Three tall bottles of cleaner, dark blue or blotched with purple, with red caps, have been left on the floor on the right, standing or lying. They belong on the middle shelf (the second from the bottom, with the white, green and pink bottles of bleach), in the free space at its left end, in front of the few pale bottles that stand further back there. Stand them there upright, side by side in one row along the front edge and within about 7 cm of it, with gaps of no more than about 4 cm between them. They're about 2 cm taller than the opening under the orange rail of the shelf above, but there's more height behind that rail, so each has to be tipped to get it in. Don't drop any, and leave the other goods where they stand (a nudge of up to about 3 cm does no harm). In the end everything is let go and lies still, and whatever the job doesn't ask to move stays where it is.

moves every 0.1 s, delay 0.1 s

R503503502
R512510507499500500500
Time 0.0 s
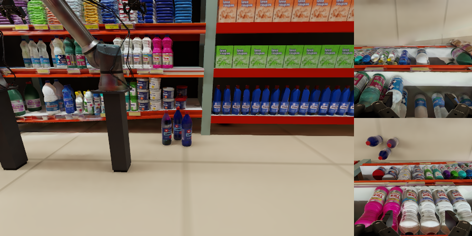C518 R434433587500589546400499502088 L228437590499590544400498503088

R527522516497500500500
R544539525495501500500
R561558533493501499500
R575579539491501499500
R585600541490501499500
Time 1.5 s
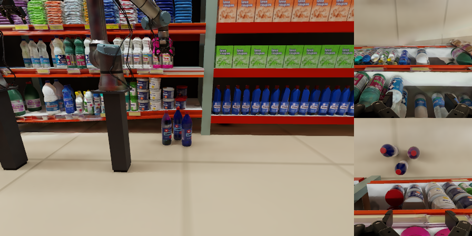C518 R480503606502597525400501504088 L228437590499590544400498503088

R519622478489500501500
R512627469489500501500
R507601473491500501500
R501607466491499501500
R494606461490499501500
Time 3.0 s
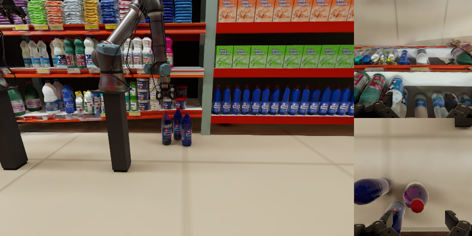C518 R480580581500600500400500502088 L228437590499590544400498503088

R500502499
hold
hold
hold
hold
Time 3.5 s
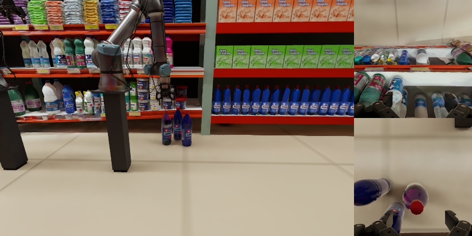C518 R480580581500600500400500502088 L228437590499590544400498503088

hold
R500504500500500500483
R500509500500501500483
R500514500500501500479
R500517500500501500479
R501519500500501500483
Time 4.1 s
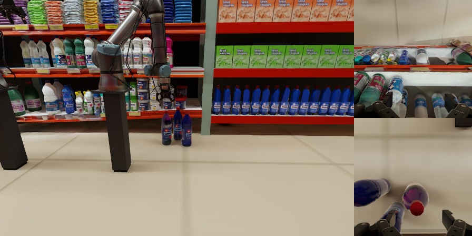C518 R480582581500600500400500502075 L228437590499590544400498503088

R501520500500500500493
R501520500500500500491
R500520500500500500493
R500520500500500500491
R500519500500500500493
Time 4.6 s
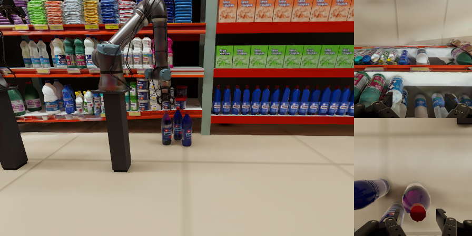C518 R480588581500600500400500502062 L228437590499590544400498503088

R500519500500500500491
R500518500500500500492
R500514500500500500494
R500510500500500500493
R500506500500500500494
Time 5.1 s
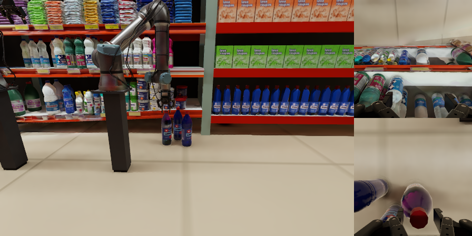C518 R480593581500600500400500502054 L228437590499590544400498503088

R500504500500500500460
R500503500500500500460
R500502500500500500460
R500501500500500500460
R500501500500500500460
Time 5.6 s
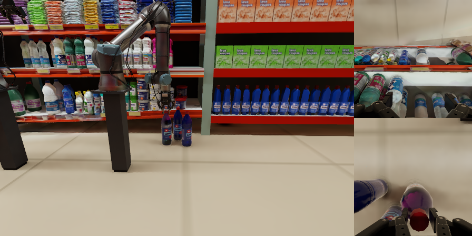C518 R481595581500600500400500502036 L228437590499590544400498503088

R499500500500500500468
R499500500500500500469
R499500500500500500469
R499495498
R499489497
R499484496
R500479495
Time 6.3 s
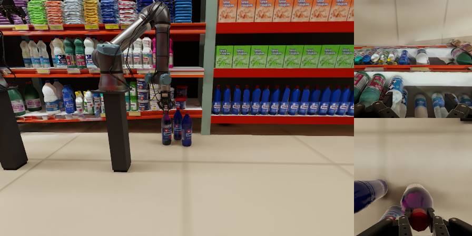C518 R480594580500600499400500502032 L228437590499590544400498503088

R501477496
R501476495501500500471
R501481497501500500471
R501486498501500500471
R501491500
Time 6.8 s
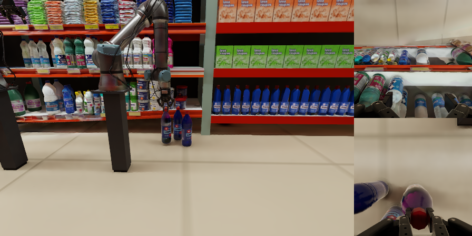C518 R480589579499600499400499502030 L228437590499590544400498503088

R501494500
R501496501
R501497501
R501498501
hold
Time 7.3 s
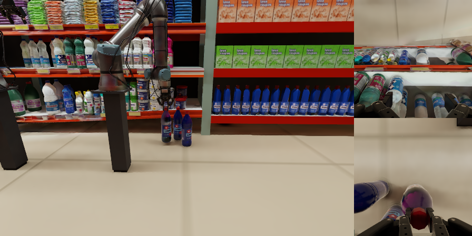C518 R480587579499600500400499502030 L228437590499590544400498503088

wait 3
R497498503
R488489513499498500490
R473474528499496500490
R453456544499494500490
R430437556499492499490
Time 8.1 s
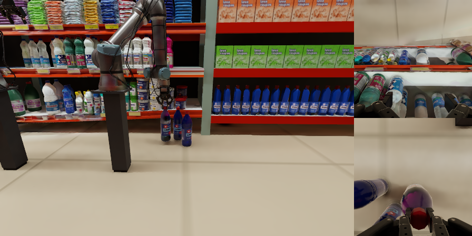C518 R477583583499600500400499500030 L228437590499590544400498503088

R405420563498489499490
R420433549499491499490
R401423545498490499490
R383413535498489499490
R403429525499491499490
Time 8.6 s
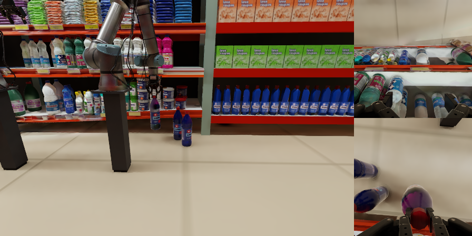C518 R454564597500600498400500491030 L228437590499590544400498503088

R383418515499490499490
R413440506499492499490
R395429495499491499490
R383420481499489499490
R404434481499491499490
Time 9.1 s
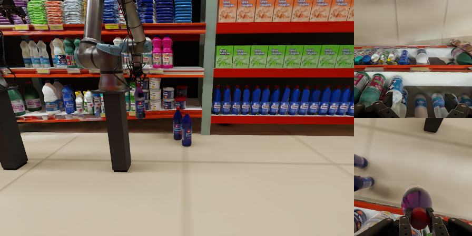C518 R419540601501600497402501481030 L228437590499590544400498503088

R397429467499491498490
R401430456499491498490
R424446462499493498490
R428448456500493499490
R440455457500494499490
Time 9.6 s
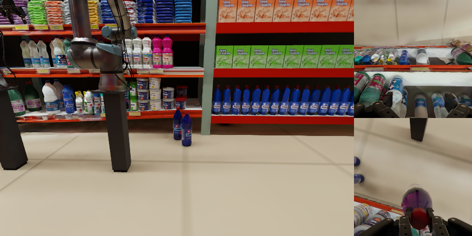C518 R392522592503600496404502472030 L228437590499590544400498503088

R452463463500495499490
R467474473500496499490
R481484484
R490491492
R496496496
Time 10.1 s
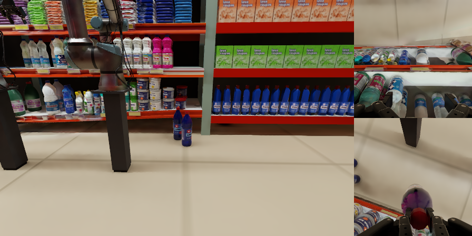C518 R379512581504600496405502467030 L228437590499590544400498503088

R498498499
hold
hold
R498497503
R493491509
R483482519500499500490
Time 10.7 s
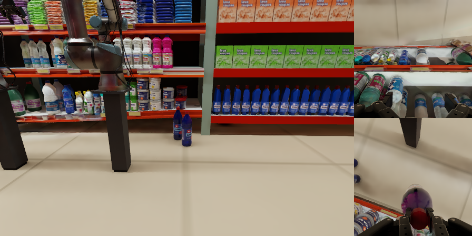C518 R378511581504600496406503467030 L228437590499590544400498503088

R471471530501497501490
R457459540501496501490
R442447547501495501490
R427437550501494501490
R413428550501493501490
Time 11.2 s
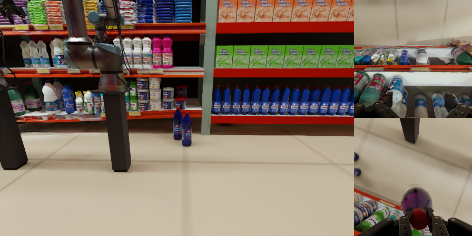C518 R369501590504600497407503464030 L228437590499590544400498503088

R401422546501493501490
R420440533501494501490
R413438527501494502490
R407436519500494502490
R397431512500493502490
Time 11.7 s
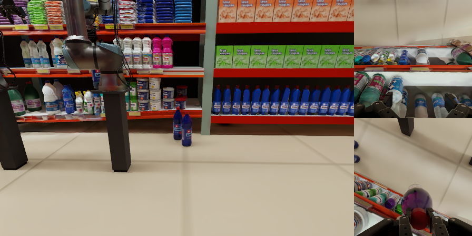C518 R343480602503600499409502458030 L228437590499590544400498503088

R417445507500495501490
R414445500500494501490
R414446492500494501490
R411445486500494502490
R412447480500494502490
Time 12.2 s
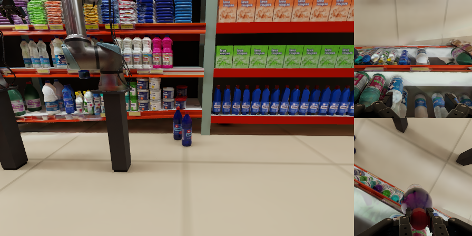C518 R316462604502600500412501452030 L228437590499590544400498503088

R421453477500495502490
R435462478500496501490
R452473482500497501490
R470484488
R483492493
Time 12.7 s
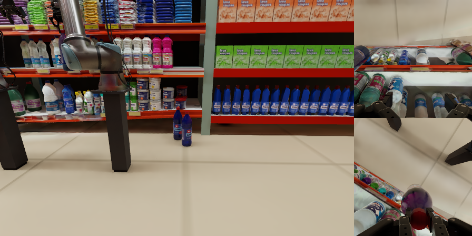C518 R294448597500600500415500448030 L228437590499590544400498503088

R491497497
R495500499
R497501500
R499501500
R500501501
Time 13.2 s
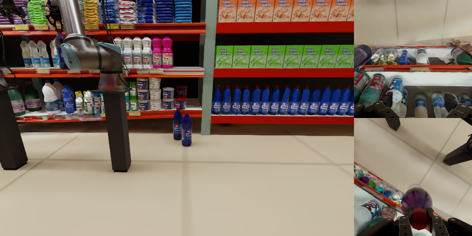C518 R291446596500600500415500447030 L228437590499590544400498503088

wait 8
L501502501
L504507505500501498500
L509516510500502497500
L515527516500503494500
L521539522500504492500
L525549526501505490500
L528558528501506488500
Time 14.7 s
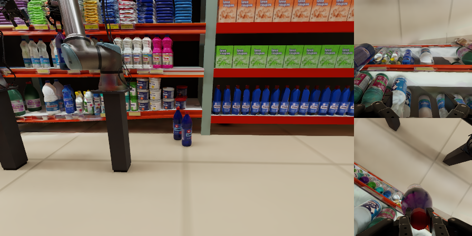C518 R291447596500600500415500447030 L232444594505589545400503506088

L530566527502507487500
L530572524503508485500
L529576519504509484500
L528577513505510484500
L526576505505510484500
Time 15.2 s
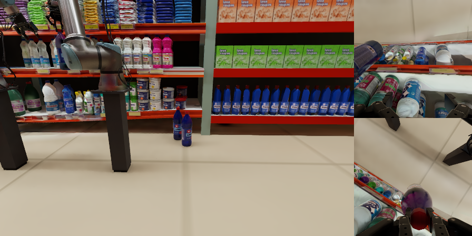C518 R291447596500600500415500447030 L240462602520587546402516513088

L523573497506510484500
L521569488507511484500
L518563480507511484500
L516555474508510485500
L514547469507510486500
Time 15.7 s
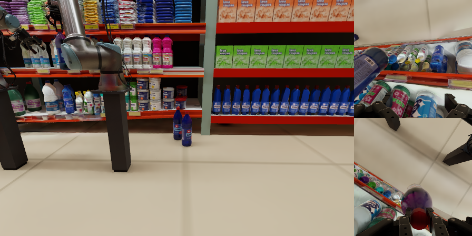C518 R291446596500600500415500447030 L247484601539578548408530525088

L512539466507509488500
L511532465507508489500
L509525467506507491500
L507518471505506493500
L505512478504504495500
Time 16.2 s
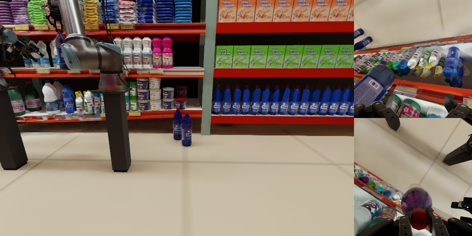C518 R291446596500600500415500447030 L250495592553569550415539536088

L503507485503503497500
L502504491502502498500
L501502495
L501502498
hold
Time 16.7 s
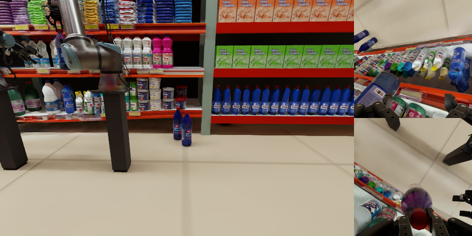C518 R291446596500600500415500447030 L252497588557566550418541539088

hold
hold
hold
hold
hold
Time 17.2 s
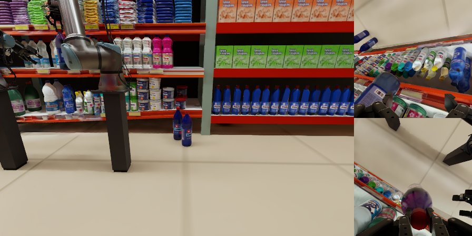C518 R291446596500600500415500447030 L252498587557565550418541540088

L501499501
L504496503502501499500
L509492507506503499500
L515488512510505498500
L521483516515508497500
L527479518518510497500
L532476518522512496500
L536473516525514496500
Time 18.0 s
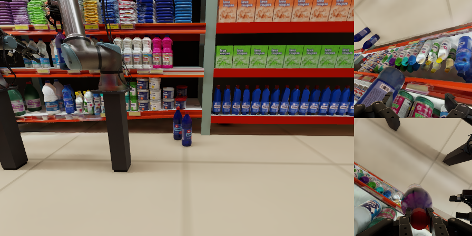C518 R291446596500600500415500447030 L257494592562557554422537551088

L539471513527515496500
L540471508528516495500
L541471503529516495500
L540473498529516495500
L537475493528515495500
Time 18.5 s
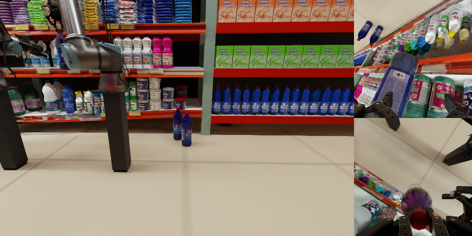C518 R291446596500600500415500447030 L267486595572540557432524569088

L534478489526514496500
L530481486524513496500
L525484485521511497500
L520488486517509497500
L515491489513507498500
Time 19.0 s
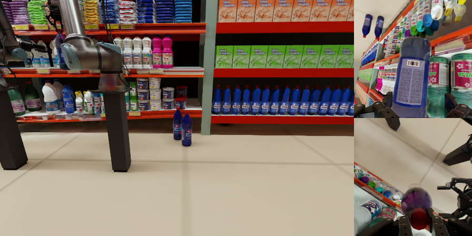C518 R291446596500600500415500447030 L277480592581523554443507582088

L510494492508504498500
L506497496505503499500
L503498498
L502499499
hold
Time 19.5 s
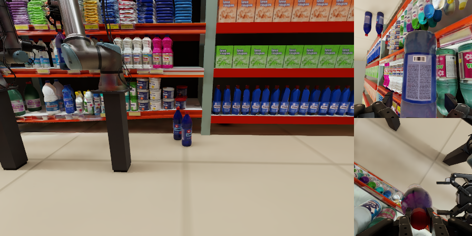C518 R291446596500600500415500447030 L280478590584517552447500585088

hold
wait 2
L504501504
L507503507
L511504510
L513505512500500501500
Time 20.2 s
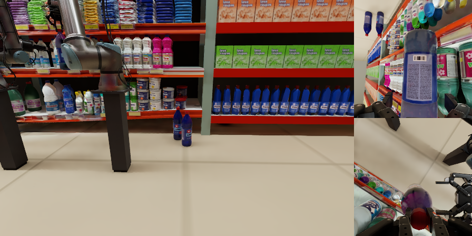C518 R291446596500600500415500447030 L281478590584516552448499585088

L515505512
L515505513
L516505512
L516505512
L516504511
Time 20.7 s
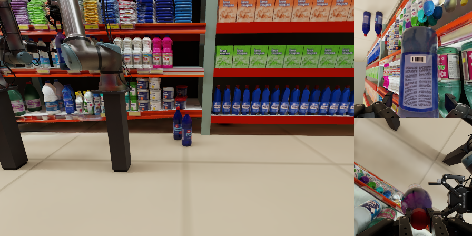C518 R291446596500600500415500447030 L285479594584517552448499585088

L517504511
L517504511
L517504511
L517504511
L517503511
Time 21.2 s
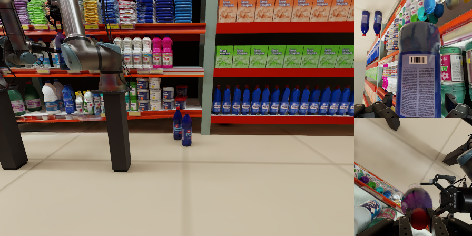C518 R291446596500600500415500447030 L290480597584517552448499585088

L514503509
L512502507
L508502505500499500460
L506502504500499500460
L503501502500499500460
